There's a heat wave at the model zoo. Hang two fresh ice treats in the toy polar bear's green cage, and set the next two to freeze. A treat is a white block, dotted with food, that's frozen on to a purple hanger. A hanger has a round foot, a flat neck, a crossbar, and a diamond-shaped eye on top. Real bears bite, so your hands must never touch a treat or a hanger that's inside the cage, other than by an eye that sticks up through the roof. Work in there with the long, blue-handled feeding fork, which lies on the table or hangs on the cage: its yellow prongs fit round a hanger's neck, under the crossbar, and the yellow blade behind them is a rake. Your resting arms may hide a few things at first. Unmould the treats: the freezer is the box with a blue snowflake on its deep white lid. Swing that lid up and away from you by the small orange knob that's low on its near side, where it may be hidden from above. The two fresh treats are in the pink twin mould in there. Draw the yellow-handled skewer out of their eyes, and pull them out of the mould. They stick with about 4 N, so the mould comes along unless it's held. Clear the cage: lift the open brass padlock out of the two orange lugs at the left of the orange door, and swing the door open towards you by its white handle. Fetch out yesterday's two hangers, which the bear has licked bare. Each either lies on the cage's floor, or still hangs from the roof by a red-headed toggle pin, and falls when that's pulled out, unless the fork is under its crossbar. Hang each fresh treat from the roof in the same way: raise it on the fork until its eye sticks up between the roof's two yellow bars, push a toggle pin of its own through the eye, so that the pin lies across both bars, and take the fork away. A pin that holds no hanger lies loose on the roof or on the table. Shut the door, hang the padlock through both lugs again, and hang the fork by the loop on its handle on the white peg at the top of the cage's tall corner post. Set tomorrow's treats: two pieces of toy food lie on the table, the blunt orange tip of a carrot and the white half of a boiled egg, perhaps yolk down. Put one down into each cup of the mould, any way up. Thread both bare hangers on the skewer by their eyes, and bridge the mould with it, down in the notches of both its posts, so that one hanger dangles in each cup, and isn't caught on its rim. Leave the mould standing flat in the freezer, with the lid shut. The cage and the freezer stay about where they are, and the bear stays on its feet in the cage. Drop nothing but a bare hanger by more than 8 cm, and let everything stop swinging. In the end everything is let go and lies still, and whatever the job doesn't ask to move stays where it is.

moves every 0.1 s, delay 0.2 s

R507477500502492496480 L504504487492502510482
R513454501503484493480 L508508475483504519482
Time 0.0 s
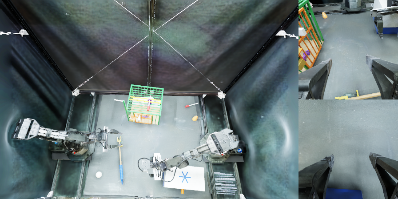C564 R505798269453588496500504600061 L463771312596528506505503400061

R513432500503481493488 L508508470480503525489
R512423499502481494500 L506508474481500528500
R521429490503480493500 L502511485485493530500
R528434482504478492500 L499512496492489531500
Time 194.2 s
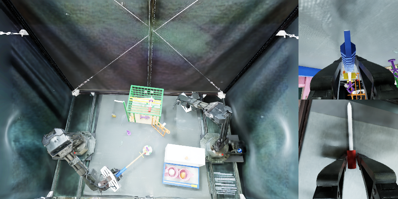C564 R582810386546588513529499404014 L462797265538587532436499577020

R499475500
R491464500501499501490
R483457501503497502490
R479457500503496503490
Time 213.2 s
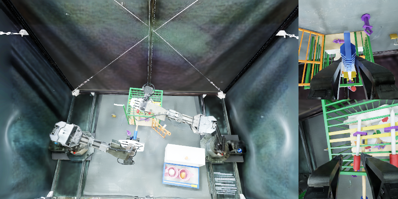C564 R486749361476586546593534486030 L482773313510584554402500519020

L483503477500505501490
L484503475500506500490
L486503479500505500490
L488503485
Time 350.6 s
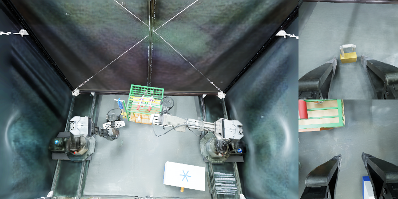C564 R525749333506595530599499484034 L437810365486549586599501515044

R508504496
R508504496
R507504495
R506505496
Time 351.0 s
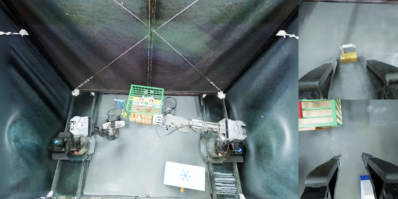C564 R528748332505595530599500485034 L437810365486549586599501515044

R503506496
R501506497
R500507498
R500508498
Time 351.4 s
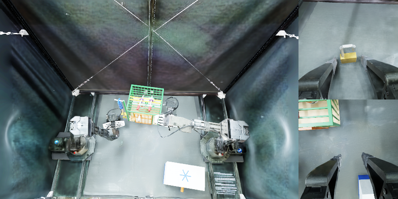C564 R530747331505595530599500485034 L437809365487549586599501515044

R500508498
R499507498
R499506498
R499506499
R499505500
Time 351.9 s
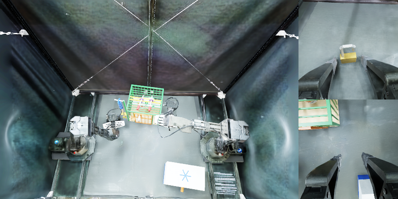C564 R530747331506595530599499485034 L437809365487549586599501515044

R499503500
hold
hold
hold
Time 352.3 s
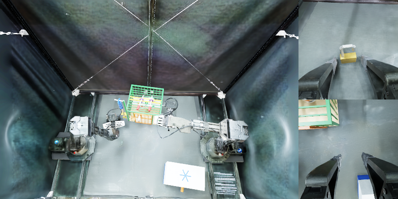C564 R530748331507595530599498485034 L437809365487549586599501515044

hold
hold
L500500499500500500460
L500500499500500500460
L500500500500500500471
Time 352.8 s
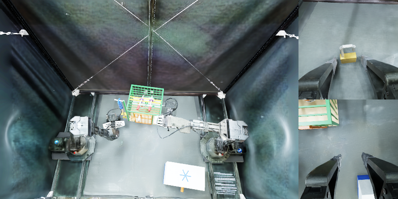C564 R530749331507595530599498485034 L437809365487549586599501515037

L500500500500500500473
L500500500500500500473
L500500500500500500473
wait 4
L499491499500506500490
L499482498500511500490
L496478493500517501490
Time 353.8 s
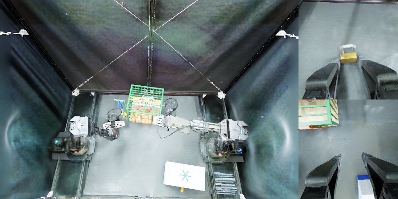C564 R530749331507595530599497485034 L438809365487549586599500514028

L494480488500521502490
L497477471500517502490
L499474455500512502490
L513478459500508502490
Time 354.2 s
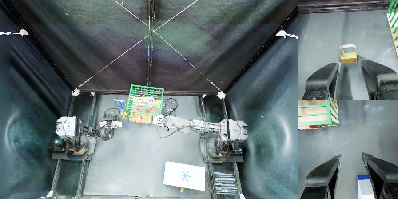C564 R530749331507595530599497485034 L437800363504549587600499497028

L523485472500505502490
L531489484
L523494490
L526496491500502501490
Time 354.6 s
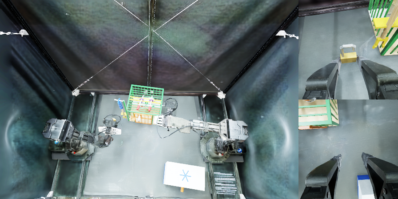C564 R530749331507595530599498485034 L443793350512549586599500487028

L532495491
L537494490500503501490
L529496492
L525497493
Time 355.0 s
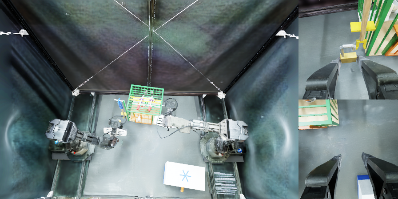C564 R530749331507595530599498485034 L453790348512549586599500486028

L523497494501502501490
L522497495
L519498495
L516499495500502500490
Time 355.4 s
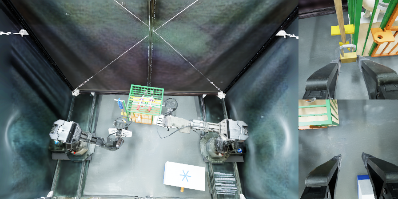C564 R530749331507595530599498485034 L461788346513549586599500484028

L514499495
L512499496
L512499496
L512499496
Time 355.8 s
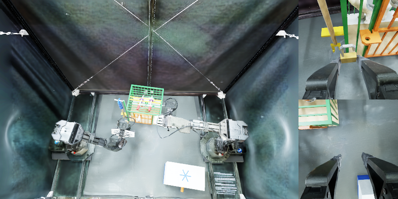C564 R530749331507595530599498485034 L465787345514549586599500484028

L512499496501502501490
L509500497
L506501497
L505501498
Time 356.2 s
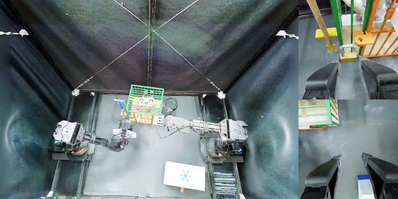C564 R530749331507595530599498485034 L468786345514549586599501483028

L504500498
L504500498
L504500498
L503500499
L502500499
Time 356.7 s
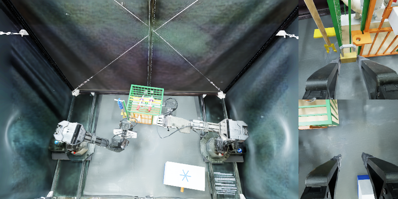C564 R530749331507595530599498485034 L469787344515549586599501483028

hold
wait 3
L501500505
L501501510499500500490
L501502512
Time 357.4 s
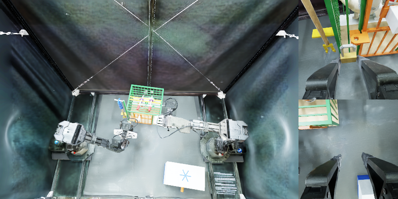C564 R530748331507595530599498485034 L469787344515549586598501482028

L499501511
L500501509
L502501508
L503500507499499500490
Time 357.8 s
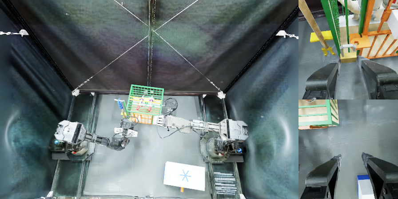C564 R530748331507595530599498485034 L470787347516549586598501481028

L504500507
L505500506499500500490
L504501505
L501500504
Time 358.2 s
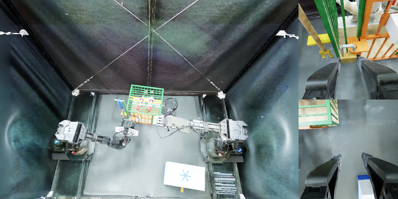C564 R530748331507595530599498485034 L472787348516550585598501481028

L500500503
L500499502
L499500503
L499500503
L499500503
hold
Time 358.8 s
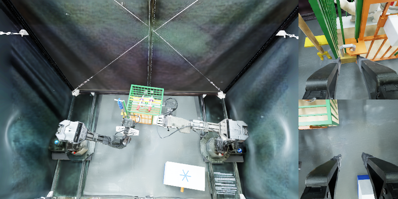C564 R530748331507595530599498485034 L472787349516550585598501480028

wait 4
L500500501
L499501502
L499502502
L499503502
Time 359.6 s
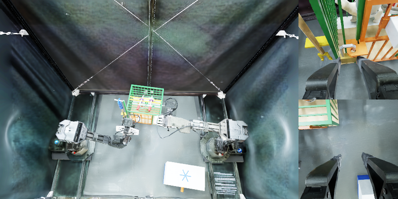C564 R530748331507595530599498485034 L472787349516550585598501481028

L499504501
L499505501
L499505500
L498506500
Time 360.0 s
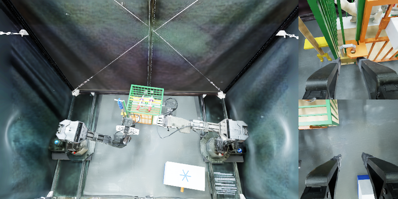C564 R530748331507595530599498485034 L473788350516550585598501481028

L498508500
L498510500
L497508500
L497506499
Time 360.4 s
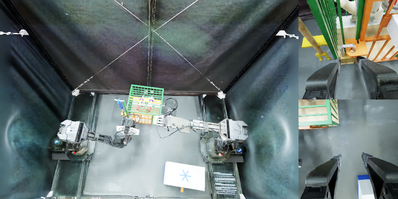C564 R530748331507595530599498485034 L473789350516550585598500481028

L497504499
L497504499
L497504499
L497504499
L498503499
L498502499
